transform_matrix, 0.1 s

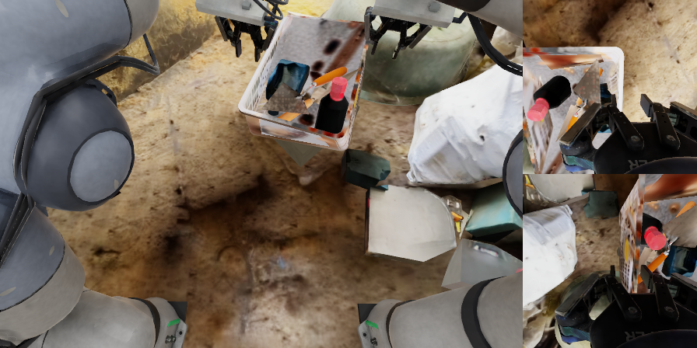R 586 -267 259, 0 -1 -100, 31 95 -1, 46. L 592 55 251, -7 2 -100, 34 94 0, 45. Camera 2 3 769, 45 3 -89, 1 -100 -3
right matrix: -0.951 0.309 0.001 0.586 0.309 0.951 -0.006 -0.267 -0.003 -0.005 -1.000 0.259; gripper: 0.046
left matrix: -0.939 0.337 -0.066 0.592 0.336 0.942 0.022 0.055 0.070 -0.001 -0.998 0.251; gripper: 0.045

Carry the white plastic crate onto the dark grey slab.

right matrix: -0.952 0.308 0.000 0.584 0.308 0.952 0.002 -0.265 0.001 0.002 -1.000 0.260
left matrix: -0.935 0.347 -0.069 0.591 0.347 0.938 0.021 0.055 0.072 -0.004 -0.997 0.250; gripper: 0.046
